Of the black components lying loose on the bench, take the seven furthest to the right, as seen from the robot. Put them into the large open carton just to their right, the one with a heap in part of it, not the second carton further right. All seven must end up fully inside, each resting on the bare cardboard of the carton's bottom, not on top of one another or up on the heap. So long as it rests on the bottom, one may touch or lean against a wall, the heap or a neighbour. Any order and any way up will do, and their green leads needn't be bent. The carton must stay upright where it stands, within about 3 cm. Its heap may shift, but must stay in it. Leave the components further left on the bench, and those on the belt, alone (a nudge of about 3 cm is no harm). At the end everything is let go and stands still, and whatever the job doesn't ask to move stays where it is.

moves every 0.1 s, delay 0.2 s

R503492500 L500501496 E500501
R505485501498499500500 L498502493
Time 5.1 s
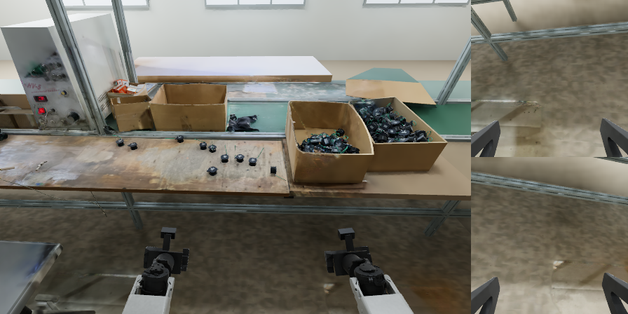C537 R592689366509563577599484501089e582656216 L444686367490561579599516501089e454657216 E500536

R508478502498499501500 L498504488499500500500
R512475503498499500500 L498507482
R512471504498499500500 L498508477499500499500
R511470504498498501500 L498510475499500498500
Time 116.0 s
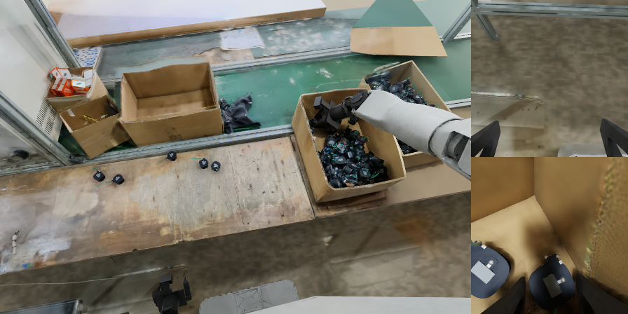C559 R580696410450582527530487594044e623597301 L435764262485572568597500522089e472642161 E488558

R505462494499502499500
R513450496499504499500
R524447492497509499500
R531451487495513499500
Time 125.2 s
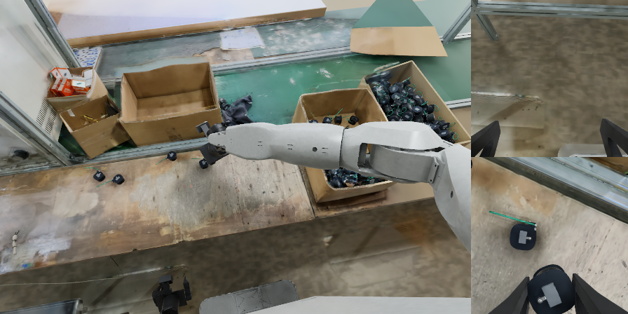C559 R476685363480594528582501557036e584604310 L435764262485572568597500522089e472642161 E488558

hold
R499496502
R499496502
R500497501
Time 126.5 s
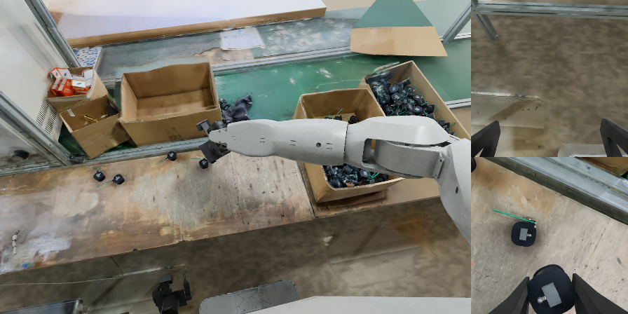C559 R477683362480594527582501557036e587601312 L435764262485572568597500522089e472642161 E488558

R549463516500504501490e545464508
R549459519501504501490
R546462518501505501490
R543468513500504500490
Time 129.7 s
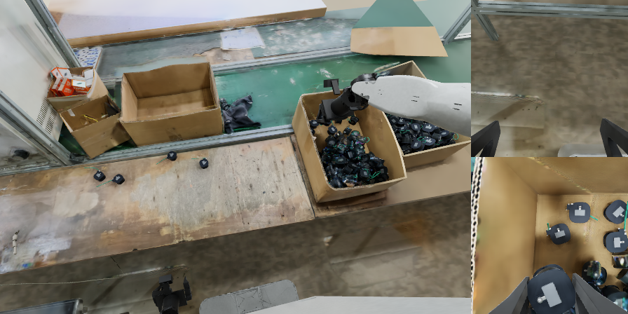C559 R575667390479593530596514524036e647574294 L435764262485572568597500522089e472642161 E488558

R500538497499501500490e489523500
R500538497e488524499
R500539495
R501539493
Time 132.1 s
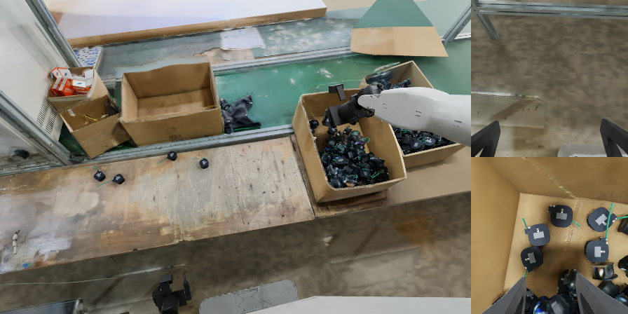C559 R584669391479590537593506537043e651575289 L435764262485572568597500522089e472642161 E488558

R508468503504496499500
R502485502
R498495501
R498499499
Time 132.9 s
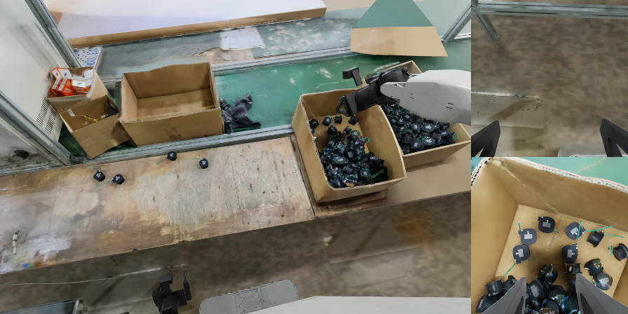C559 R589654392478588543589500546043e657568284 L435764262485572568597500522089e472642161 E488558

hold
hold
R489499498500500500516
R478499495500500500516
R465499492499499500510
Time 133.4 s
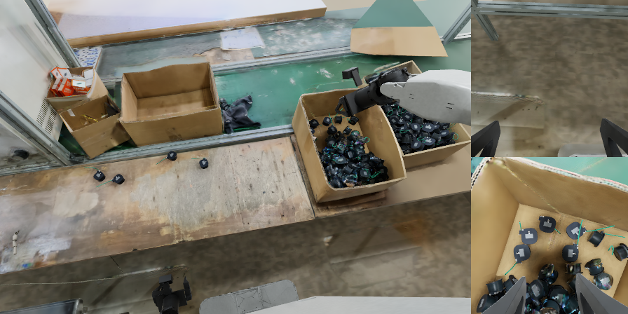C559 R589654392478588543589500545046e657568284 L435764262485572568597500522089e472642161 E488558

R460499491
R460499492
R462500492498499500500
R463501491
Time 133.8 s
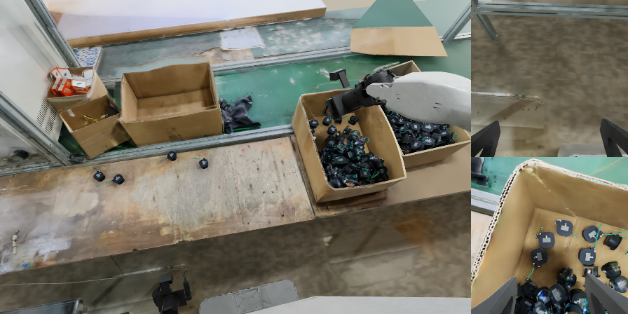C559 R577654390479588542589500545059e654570287 L435764262485572568597500522089e472642161 E488558

R462500492
R462499491499499500500e486501515
R462500491e484500516
R462497494499499500500
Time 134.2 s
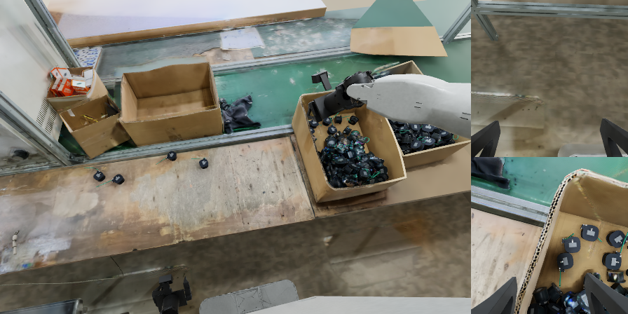C559 R564654386479589540589500546059e649573292 L435764262485572568597500522089e472642161 E488558

R460493497
R461496496
R461499493499500500500
R462502493
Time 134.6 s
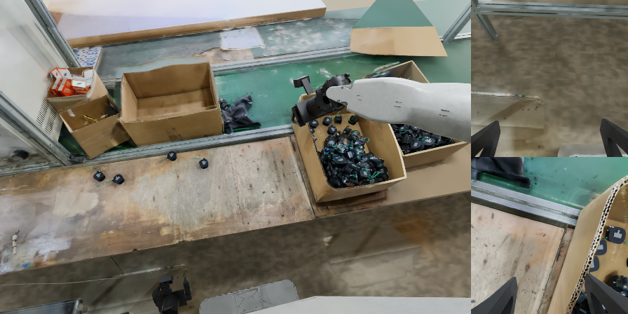C559 R550655383480590538589500546059e643575298 L435764262485572568597500522089e472642161 E488558

R461503493499499500500
R462506493
R463508492498500500500
R464509492
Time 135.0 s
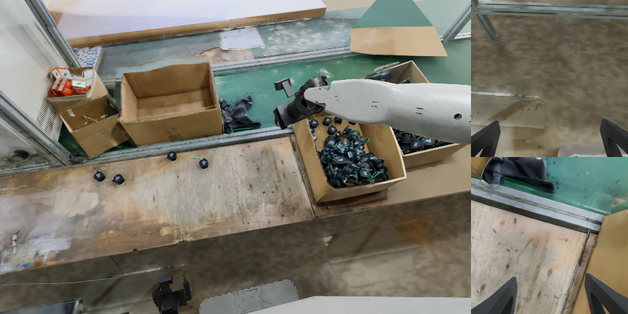C559 R536656380481591537589500546059e634578303 L435764262485572568597500522089e472642161 E488558

R465510493e475505514
R464511493499500500500e474504514
R466510493498500499500
R464507496
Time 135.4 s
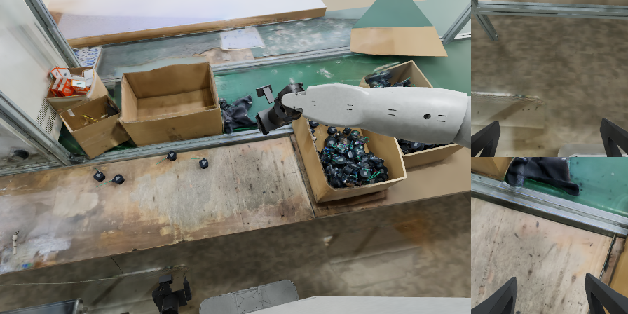C559 R522660376481592535589500546059e625582308 L435764262485572568597500522089e472642161 E488558

R464509495
R465513493499500500500
R465515491
R465514491498500500500
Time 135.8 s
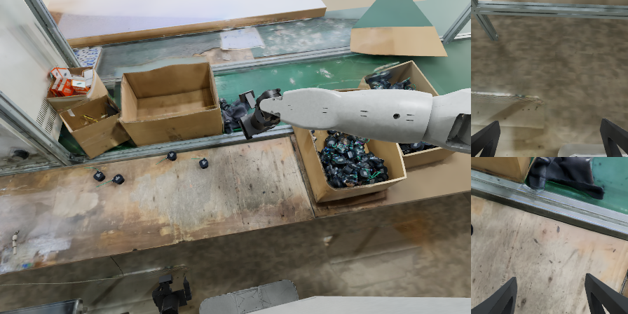C559 R509664374482592534589500546059e614585313 L435764262485572568597500522089e472642161 E488558

R465514491
R466514492499500500500
R466514492499500499500
R466515491
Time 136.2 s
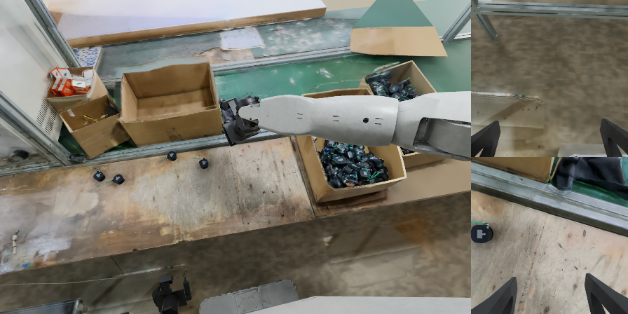C559 R496669371482593532589501546059e603590315 L435764262485572568597500522089e472642161 E488558

R465514491499500500500
R465515491
R467515492499500500500
R469514492
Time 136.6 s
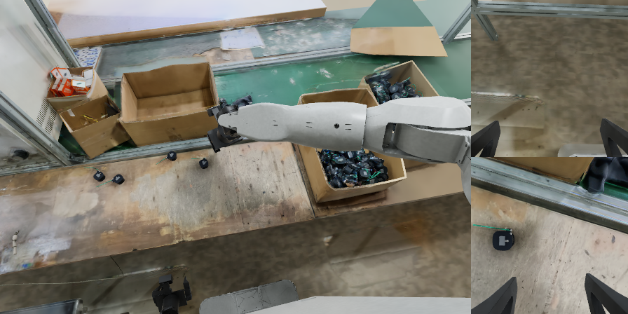C559 R483675368483594531588501547059e591594316 L435764262485572568597500522089e472642161 E488558

R479509494
R484508496
R488509498
R489510499
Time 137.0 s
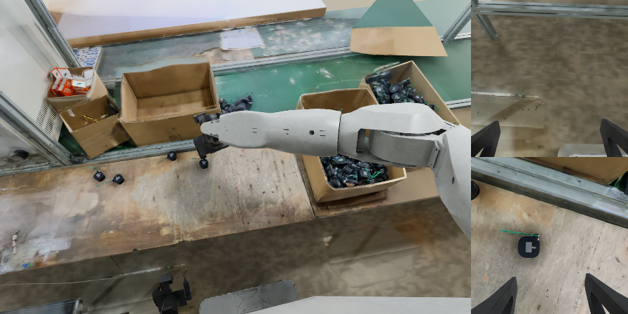C559 R472679365483594529588501547059e580597315 L435764262485572568597500522089e472642161 E488558

R490508498
R489506497
R491504499
R494504500
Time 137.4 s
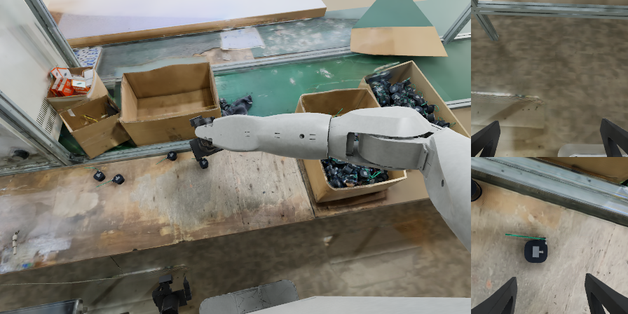C559 R469683365484594530588501547059e576599315 L435764262485572568597500522089e472642161 E488558

R494504500
R494504499
R494503499
R497502499
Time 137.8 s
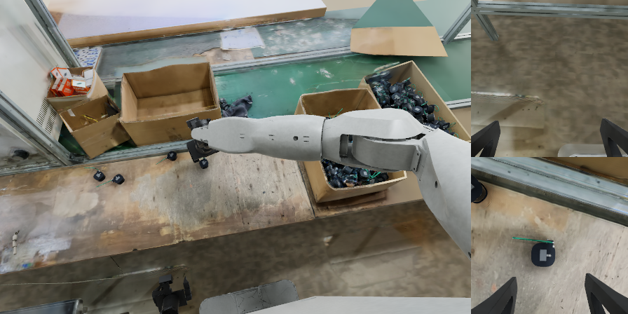C559 R467684364484594530589501546059e573600314 L435764262485572568597500522089e472642161 E488558

hold
hold
hold
R499510503
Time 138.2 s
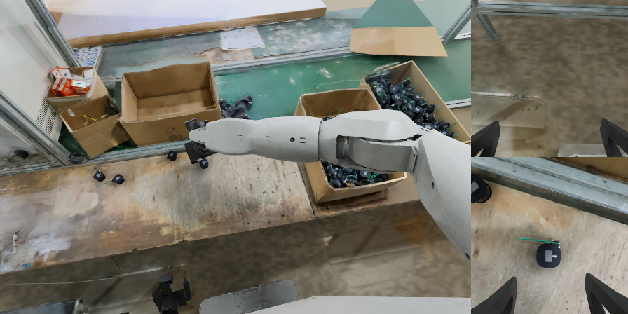C559 R465685364484594530588501547059e571600314 L435764262485572568597500522089e472642161 E488558

R496519505
R496528503
R495532500
R496530498e485519485
R499527499499501499500e487519484
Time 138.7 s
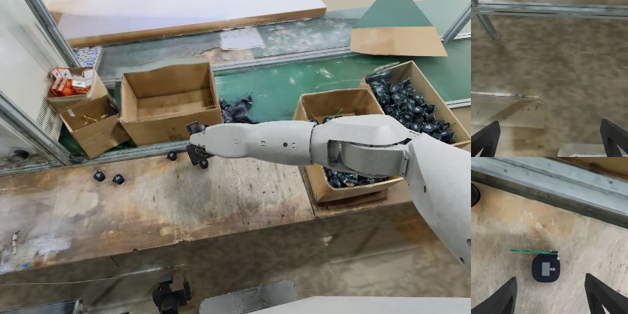C559 R464693366483594530589501546059e568603312 L435764262485572568597500522089e472642161 E488558

R500524495
R501520495
R499511499
R497507500
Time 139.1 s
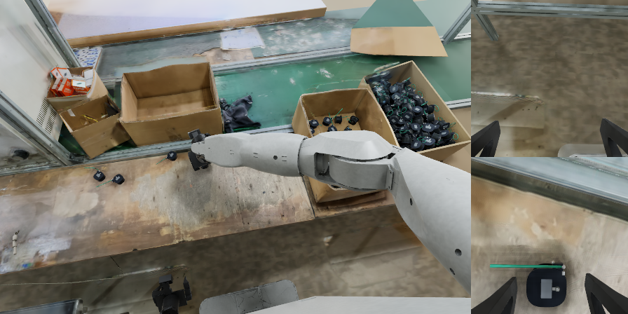C559 R465704366484594530589501545059e563609307 L435764262485572568597500522089e472642161 E488558

R499503501500500500460e498506493
R499500500500500500460e500506494
R500501497499500500460
R501502497500499500467
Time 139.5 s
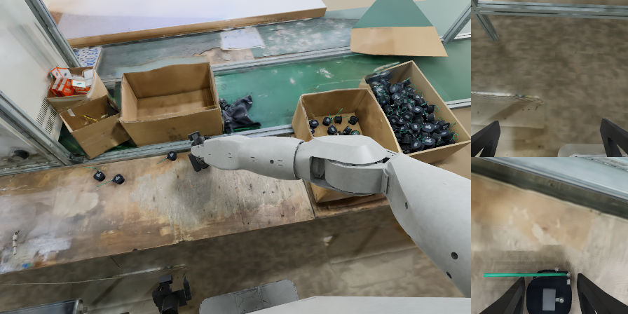C559 R463706367484594530589501545040e561611306 L435764262485572568597500522089e472642161 E488558

R502502497500499500467
R502502497499500500467
R501492497
R501481498
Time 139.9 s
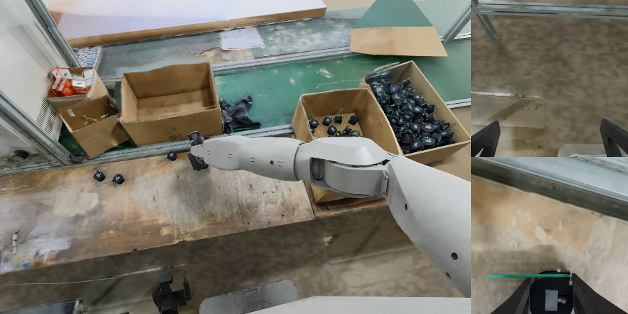C559 R463706367483594531589501546034e561611305 L435764262485572568597500522089e472642161 E488558

R500465500
R500452504
R498446508
R498447509
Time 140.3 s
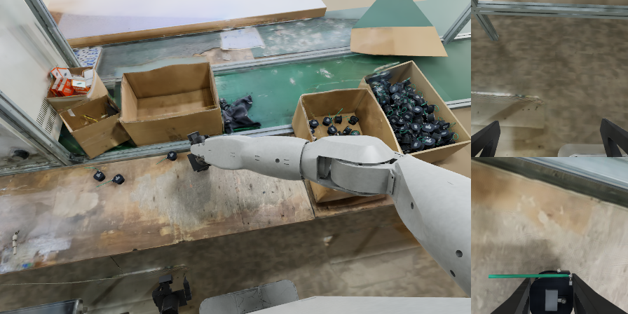C559 R464700363484595528589501546034e565610306 L435764262485572568597500522089e472642161 E488558

R499467506e508480514
R499486504e503486509
R500493506
R499494504
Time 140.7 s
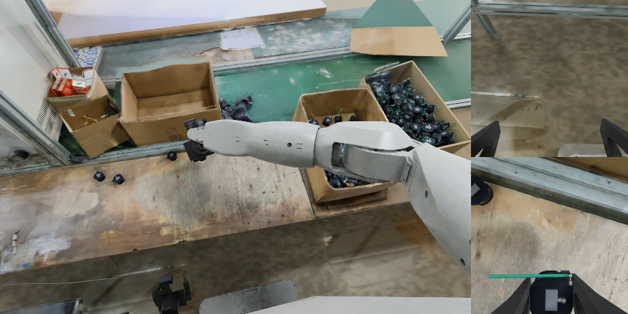C559 R464686364484595528589501546034e570605311 L435764262485572568597500522089e472642161 E488558

R499494503
R499494504
R499495503
R499497502
R500497502
R500497501
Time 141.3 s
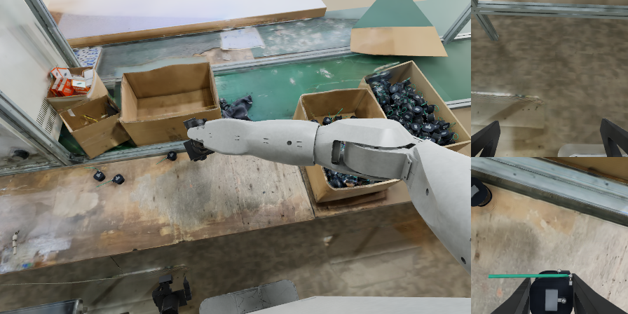C559 R464685365484594529589501546034e571604312 L435764262485572568597500522089e472642161 E488558

R499497501
R500498501
R500498501
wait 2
R509491502
R518483504500498500490
R533471510501497500490
R544464515502497500490e549468515
R549461516504497501490e555463514
R549459519506496502490
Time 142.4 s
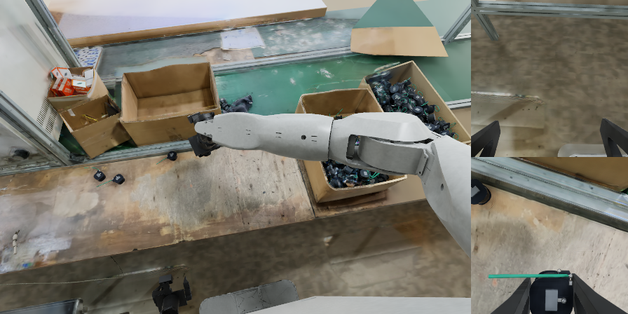C559 R471678366482594529587502549034e579600314 L435764262485572568597500522089e472642161 E488558

R542464515505497503490
R538474510504497502490
R535480508504497502490
R532483506503496502490
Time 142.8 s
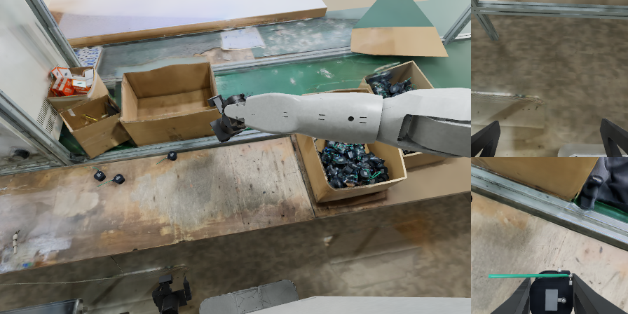C559 R488663373477591535585501553034e599589317 L435764262485572568597500522089e472642161 E488558

R535485508503496502490
R537485510504497502490
R540488510504497501490
R539491509503497501490
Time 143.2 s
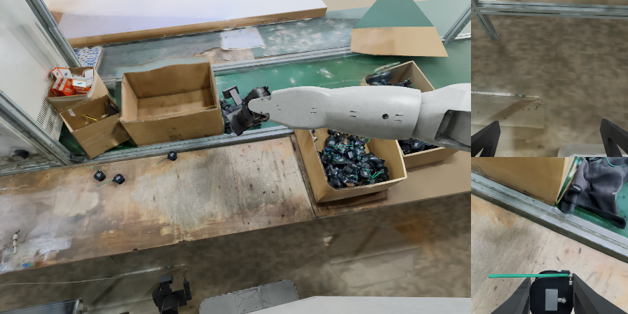C559 R499657376471588538581502558034e612583314 L435764262485572568597500522089e472642161 E488558

R538494508502497501490
R538494508502496501490
R539495509501496500490
R540496510501497500490
